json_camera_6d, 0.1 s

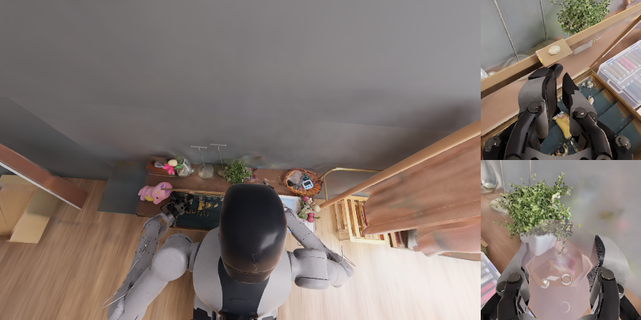R 116 154 1155, -58 -69 43, 78 -62 7, 63. L -275 210 1093, 62 -55 56, 77 57 -28, 0. Camera 1316, 1 -45 -89
{"right": {"position": [0.116, 0.154, 1.155], "rotation": [-0.221, -0.377, -0.899, 0.785, -0.616, 0.066], "gripper": 0.063}, "left": {"position": [-0.275, 0.210, 1.093], "rotation": [0.167, -0.603, -0.780, 0.770, 0.574, -0.279], "gripper": 0.000}}

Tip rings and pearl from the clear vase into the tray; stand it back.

{"right": {"position": [0.085, 0.221, 1.109], "rotation": [-0.276, -0.317, -0.907, 0.545, -0.829, 0.124], "gripper": 0.023}, "left": {"position": [-0.275, 0.210, 1.093], "rotation": [0.167, -0.603, -0.780, 0.770, 0.574, -0.279], "gripper": 0.000}}
